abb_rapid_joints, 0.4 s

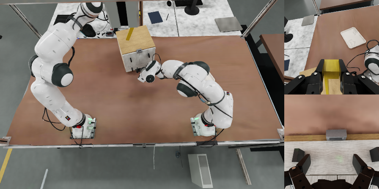R joints 72 41 -28 -103 -94 166 -48, 530 9 74, 76 20 -62, -24 97 1, 88. L joints -43 10 12 -76 -44 120 71, 560 25 621, 17 -77 -61, -98 -5 -20, 30. Camera -274 -8 1192, 41 1 -91, -1 -100 -2
T_ROB_R: MoveAbsJ [71.6,41.0,-28.0,-102.8,-94.4,165.8,-47.6], vmax, fine, tool0;
T_ROB_R: g_MoveTo 87.6;
T_ROB_L: MoveAbsJ [-42.8,10.3,11.7,-75.6,-44.0,119.5,71.3], vmax, fine, tool0;
T_ROB_L: g_MoveTo 29.8;

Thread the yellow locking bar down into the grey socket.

T_ROB_R: MoveAbsJ [70.1,44.0,-27.2,-98.5,-94.7,166.9,-48.6], vmax, fine, tool0;
T_ROB_R: g_MoveTo 88.0;
T_ROB_L: MoveAbsJ [-44.8,-0.9,9.4,-95.2,-61.4,136.9,72.7], vmax, fine, tool0;
T_ROB_L: g_MoveTo 0.0;
